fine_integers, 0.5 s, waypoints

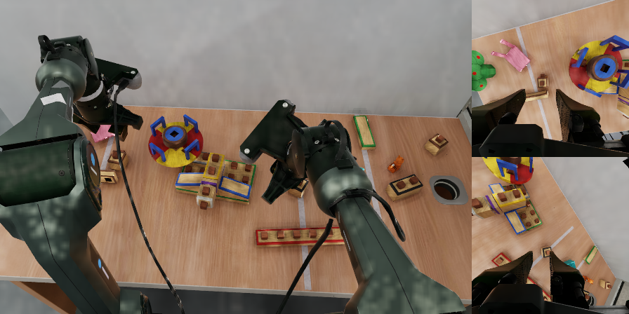R 281 -105 142, 46 8 -88, 74 -59 33, 27. L 357 253 128, 16 3 -99, -23 -97 -7, 54. Camera -112 -31 712, 58 3 -81, 6 -100 0
28140,-10470,14167,25907,13434,6885,2736,35693,25263,12784,-30586,3598,-2464,5396

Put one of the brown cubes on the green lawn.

28139,-10442,14157,25905,13435,6891,2808,35100,26449,6761,-31343,2823,-88,5310
